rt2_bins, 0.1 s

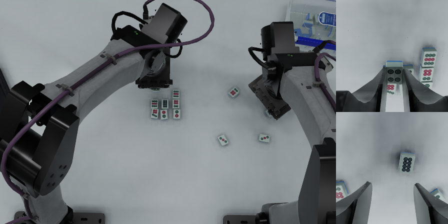R 287 -239 52, 21 -30 -93, -82 -57 -1, 45. L 329 24 53, 32 -6 -95, -2 -100 5, 16. Camera -10 -15 860, 32 1 -95, 2 -100 -1

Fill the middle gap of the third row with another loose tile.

0 130 123 124 131 127 123 123 128 128 128 129 128 128 229
